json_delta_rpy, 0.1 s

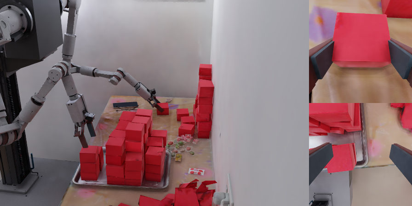R 389 -407 208, 25 1 -97, -3 -100 -2, 78. L 553 331 31, 68 16 -71, 24 -97 1, 61. Camera 886 -1699 990, -17 90 -41, 98 18 0

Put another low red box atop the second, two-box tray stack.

{"left": {"position": {"x": 0.7, "y": 0.1, "z": 11.8}, "rotation": {"roll": 0.0, "pitch": -0.2, "yaw": -0.1}, "grip": 0.73}}
